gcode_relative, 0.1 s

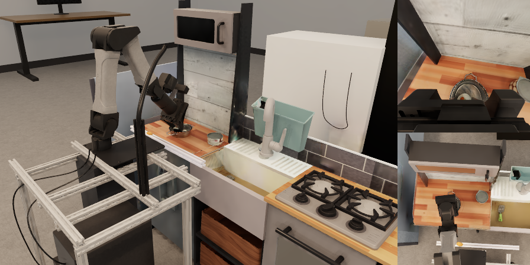R 366 62 132, 70 12 -71, 17 -98 1, 43. Camera -437 -950 679, 62 67 -40, 74 -68 0

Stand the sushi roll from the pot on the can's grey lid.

G91 G1 X0.1 Y0.0 Z0.8 A0.0 B0.0 C0.0 S42.3
